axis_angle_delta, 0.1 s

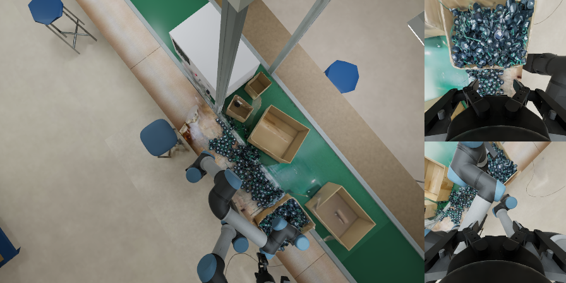R 93 -183 680, 0 0 -100, -66 -75 0, 85. L 335 -293 300, 0 0 -100, -100 -3 0, 85. Camera 222 382 1510, 3 4 -100, 82 -57 0

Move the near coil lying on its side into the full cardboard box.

done
